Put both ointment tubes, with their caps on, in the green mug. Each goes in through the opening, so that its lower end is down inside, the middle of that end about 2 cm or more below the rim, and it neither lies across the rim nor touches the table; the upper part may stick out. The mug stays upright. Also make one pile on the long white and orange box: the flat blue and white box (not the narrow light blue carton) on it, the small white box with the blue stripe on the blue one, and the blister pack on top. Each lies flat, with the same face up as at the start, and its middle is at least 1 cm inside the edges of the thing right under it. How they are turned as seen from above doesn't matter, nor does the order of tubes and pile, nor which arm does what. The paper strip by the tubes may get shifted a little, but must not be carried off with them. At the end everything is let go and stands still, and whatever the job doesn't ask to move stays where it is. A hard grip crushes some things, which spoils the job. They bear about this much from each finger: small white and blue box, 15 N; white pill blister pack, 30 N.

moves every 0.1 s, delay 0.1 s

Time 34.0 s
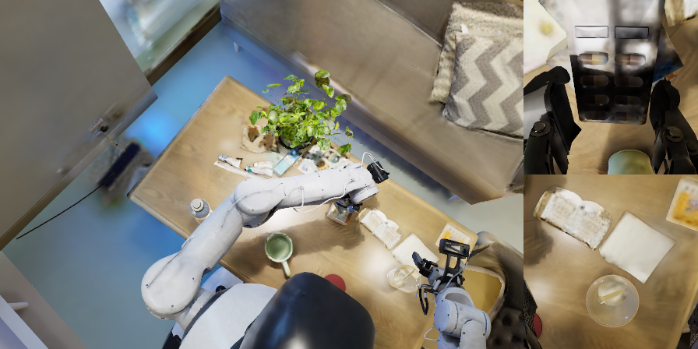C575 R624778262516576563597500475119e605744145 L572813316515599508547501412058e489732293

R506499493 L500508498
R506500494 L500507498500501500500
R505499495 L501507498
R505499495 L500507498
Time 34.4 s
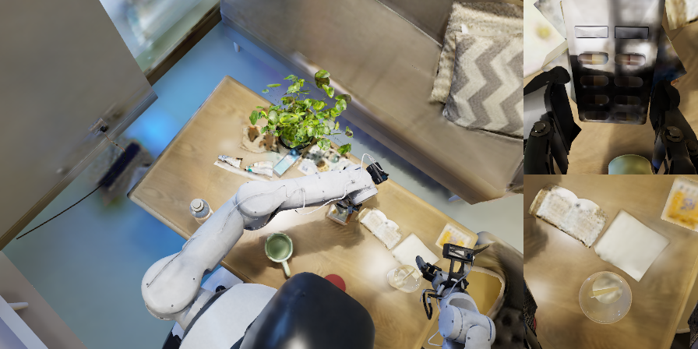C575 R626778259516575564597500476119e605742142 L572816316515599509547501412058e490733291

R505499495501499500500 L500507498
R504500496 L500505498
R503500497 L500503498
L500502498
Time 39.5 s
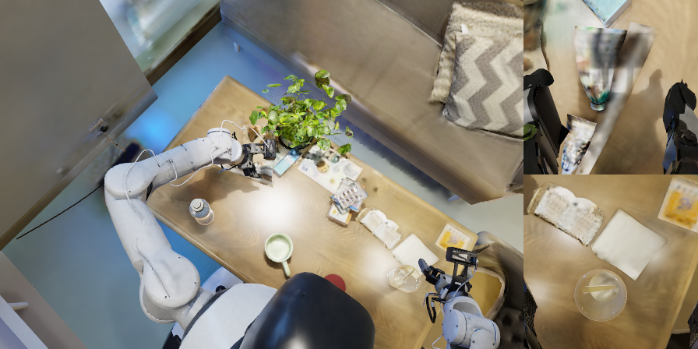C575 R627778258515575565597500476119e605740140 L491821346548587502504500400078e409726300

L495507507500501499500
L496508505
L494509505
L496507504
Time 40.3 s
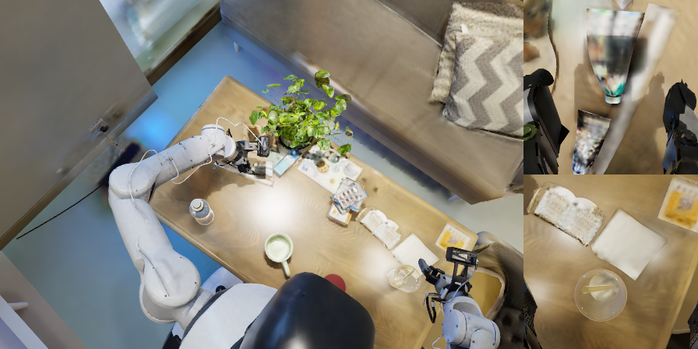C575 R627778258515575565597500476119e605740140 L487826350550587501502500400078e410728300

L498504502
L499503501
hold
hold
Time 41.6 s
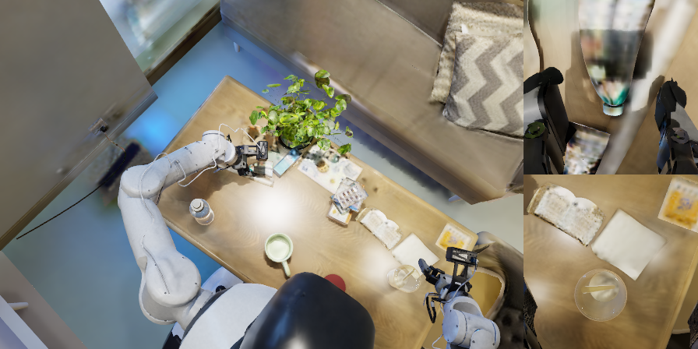C575 R627778258515575565597500476119e605740140 L486838349550587502503500400065e415734301

L499508501
L499507500
L500506500
L500506500
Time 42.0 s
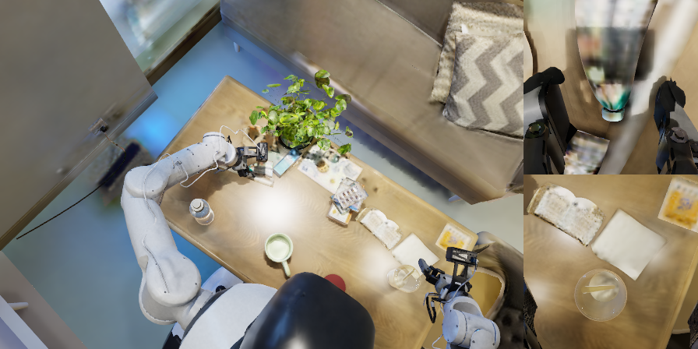C575 R627778258515575565597500476119e605740140 L486840349550587502503500400065e416735301

L500506501500499500500
L499505501
L500502500
hold
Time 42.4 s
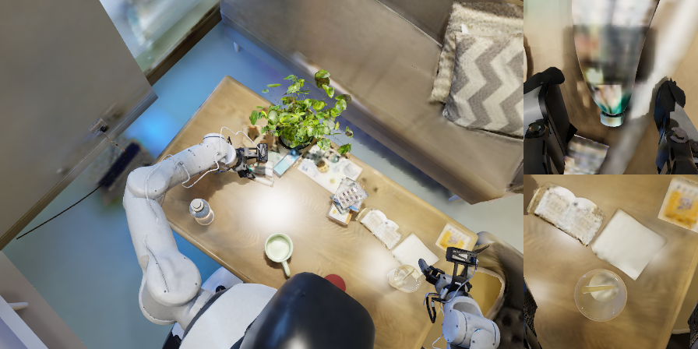C575 R627778258515575565597500476119e605740140 L486842349550587502504500400065e417736301

hold
hold
L500500501500500500460
L500500500500500500460
L500500500500500500467
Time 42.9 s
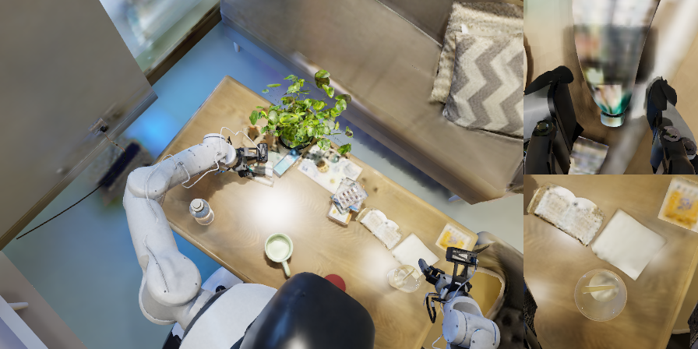C575 R627778258515575565597500476119e605740140 L486843349550587502504500400034e417737301

L500500500500500500487
L500500500500500500489
L500500500500500500490
L500500500500500500490
L500491500
L500481500
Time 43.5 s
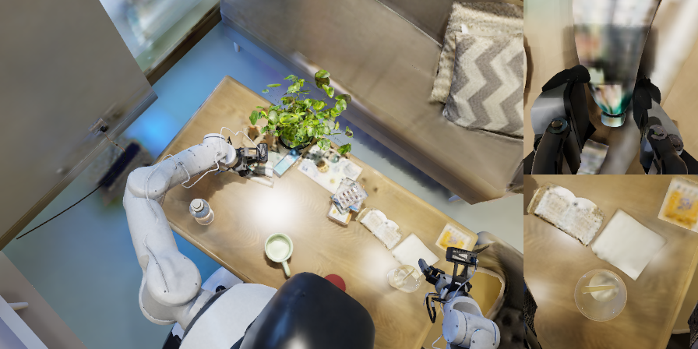C575 R627778258515575565597500476119e605740140 L486842349550587502504500400032e416736301

L501468502
L502461503
L503473503
L503489502
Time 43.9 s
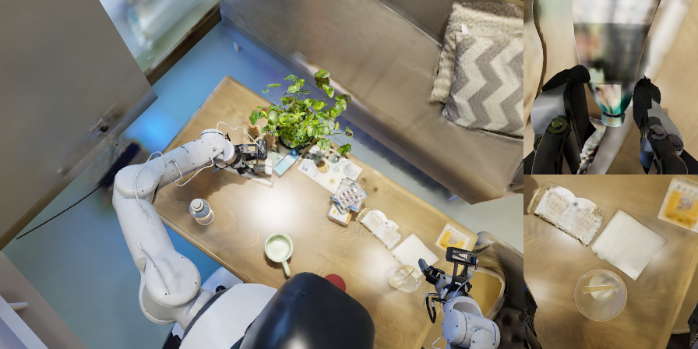C575 R627778258515575565597500476119e605740140 L486832349549587502504500400032e412731300

L502498500
hold
hold
L502495493
L503491486
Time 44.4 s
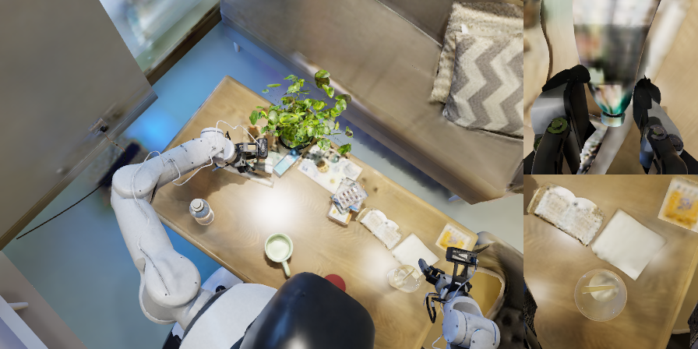C575 R627778258515575565597500476119e605740140 L486830349550587502504500400032e410729300

L504486478
L504484472
L505484469
L505485468
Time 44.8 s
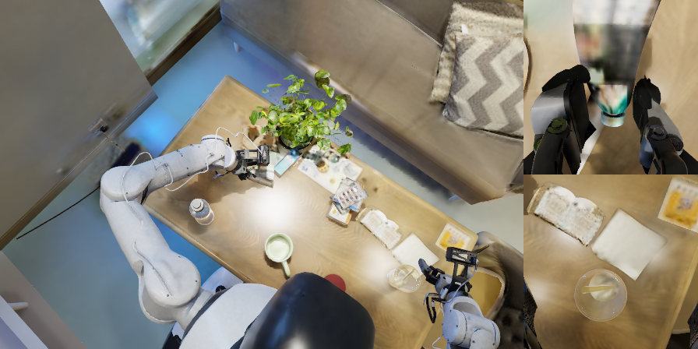C575 R627778258515575565597500476119e605740140 L487825340550587503504500400032e405726298

L505485468
L505486467
L505487467500501499490
L505489466
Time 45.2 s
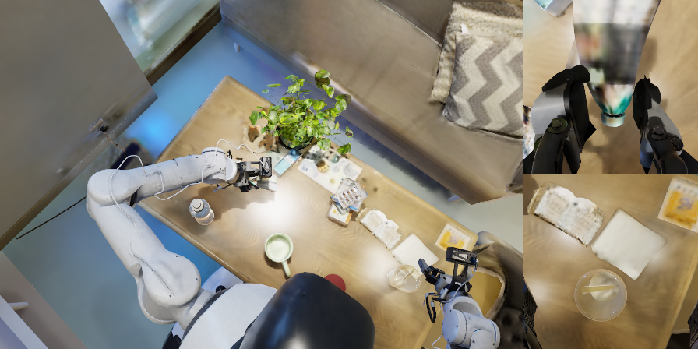C575 R627778258515575565597500476119e605740140 L490818326550586503504501400031e399721294

L504491466
L504492465
L504493465
L504494464499502500490
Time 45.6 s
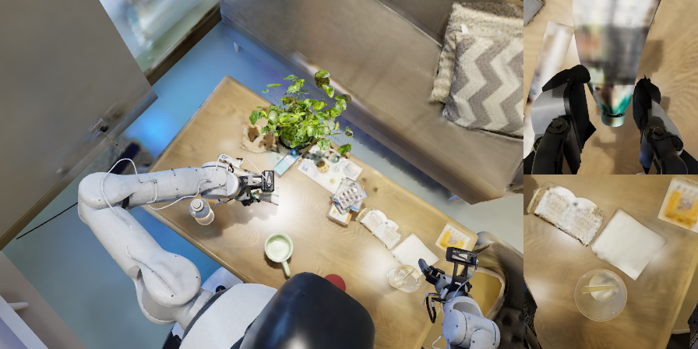C575 R627778258515575565597500476119e605740140 L491815315550586503504501400031e396719292

L504495464
L504496465
L504498467
L503499471
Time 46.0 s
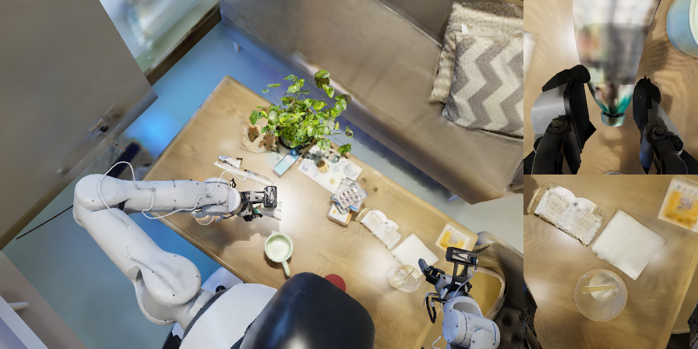C575 R627778258515575565597500476119e605740140 L494813302551586502503500400031e394718291

L502500477
L501500487
L501501489
L501501489
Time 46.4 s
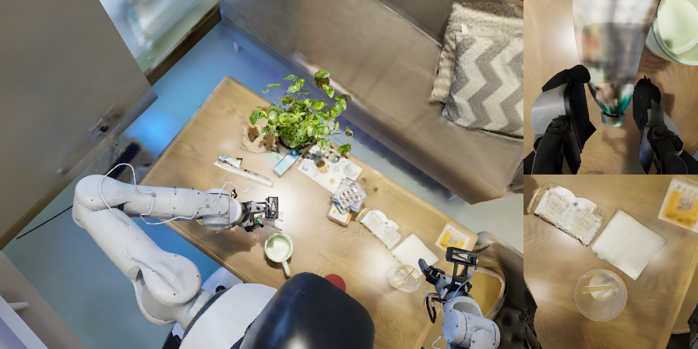C575 R627778258515575565597500476119e605740140 L494813294551586502503500400031e394718290

L501501487
L501501490
L501501492
L501500493
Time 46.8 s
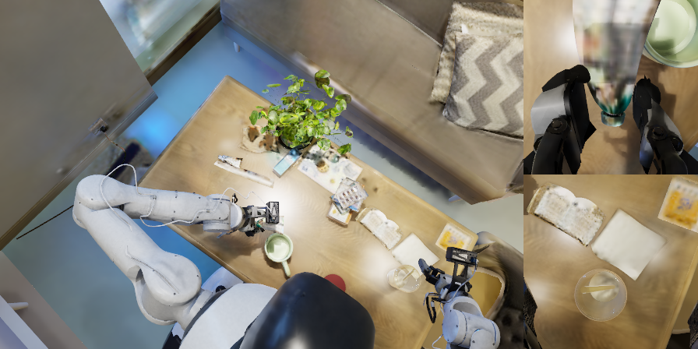C575 R627778258515575565597500476119e605740140 L495813291551586501502500400031e394719290

L500500493
L500501493
L500501493
L500501496
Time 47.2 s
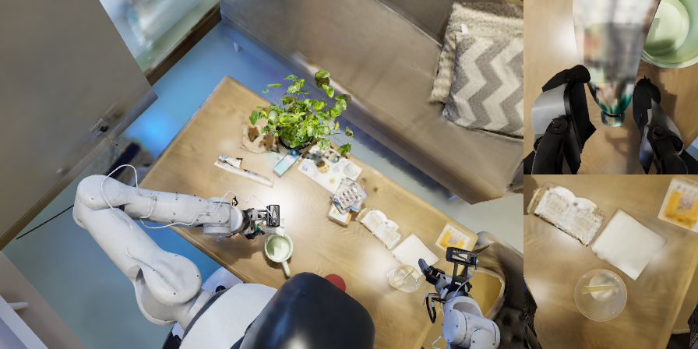C575 R627778258515575565597500476119e605740140 L495813288551586501502500400031e394719290

L500501498
hold
hold
L499499495500500505490
L499497489500501509490
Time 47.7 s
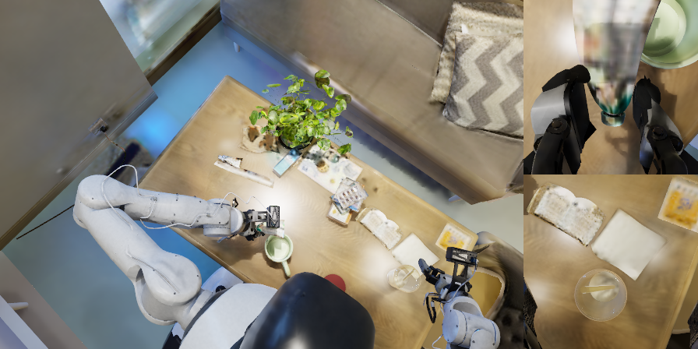C575 R627778258515575565597500476119e605740140 L494814287547588501503500400031e396720292

L502492483500501512490
L502491481500501516490
L504491481500501517490
L506491483501501516490
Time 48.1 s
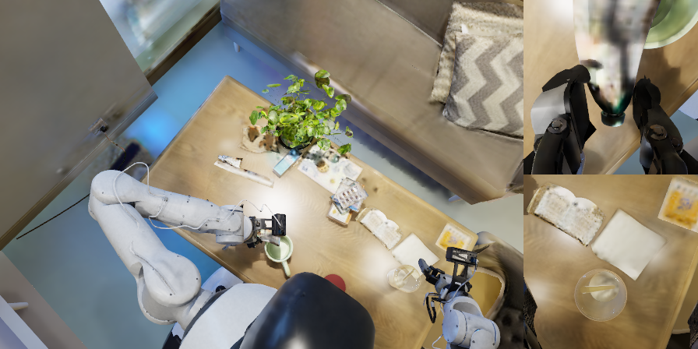C575 R627778258515575565597500476119e605740140 L493812281529596500502500400031e403725296

L506494486500501516490
L508496488500501516490
L509499495501501517490
L510501496500501517490
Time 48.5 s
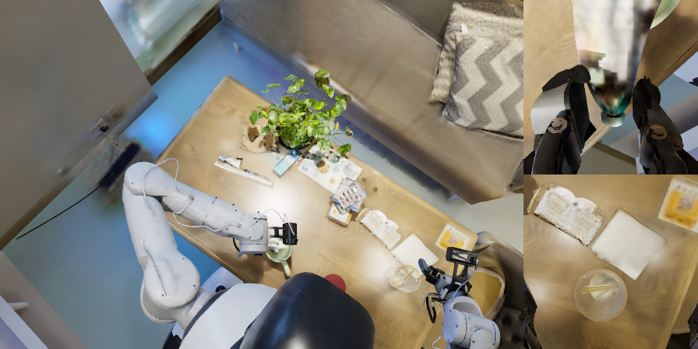C575 R627778258515575565597500476119e605740140 L494810274501600500501500400031e424731304

L511505500500500518490e561491516
L511508501500500518490e567476516
L512513508502500517490
L512516508503500515490
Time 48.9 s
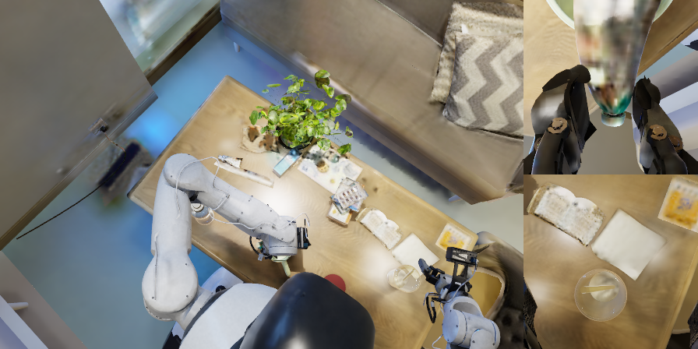C575 R627778258515575565597500476119e605740140 L497813273478598498501499400031e444730309

L508514504501500511490e542491497
L506511504501500508490
L505510505501500506490
L504509502500500505490
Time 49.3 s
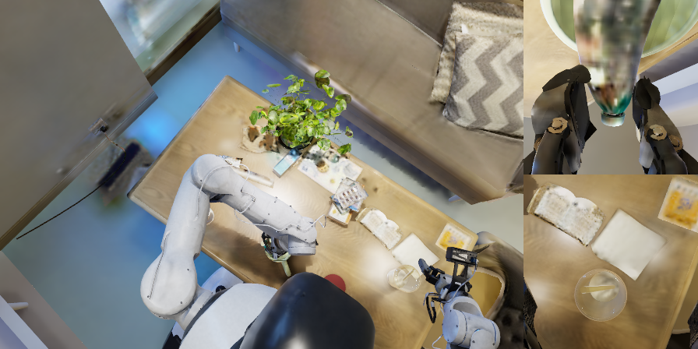C575 R627778258515575565597500476119e605740140 L500818274464593500501500400031e460727308

L503508500500500504490e519491497
L502507500e520486498
L503505505502501502490
L502505504501500503490
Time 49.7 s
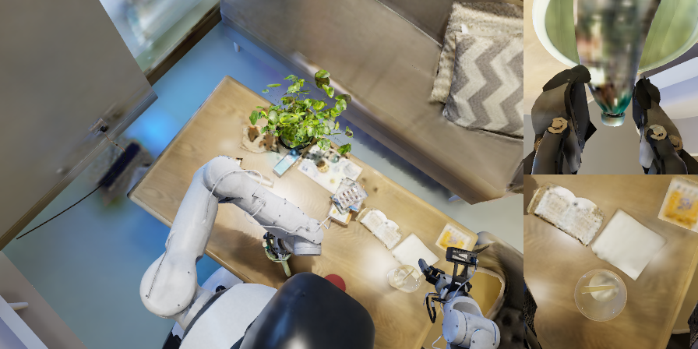C575 R627778258515575565597500476119e605740140 L501821274460591500501500400031e467726307

L503505501
L501505500500500502490e516489496
L500503499e514488497
L501500505
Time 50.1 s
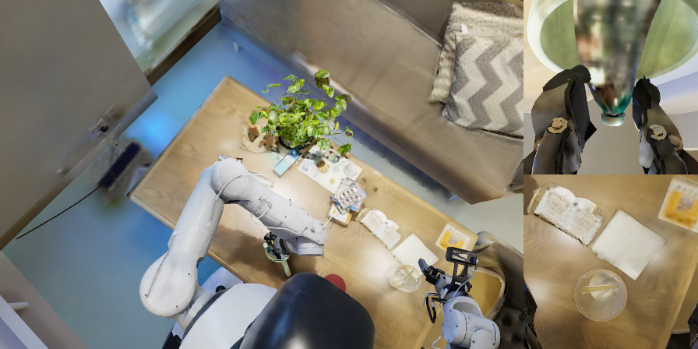C575 R627778258515575565597500476119e605740140 L502823273457590499501500400031e471725306

L501500503
L501500502
L502500501
hold
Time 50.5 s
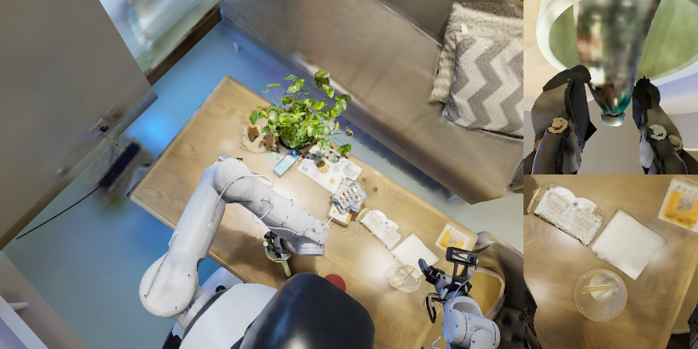C575 R627778258515575565597500476119e605740140 L502823274456590500501501400031e472723305

hold
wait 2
L500500500500500500515
L500500500500500500515
L500500500500500500512
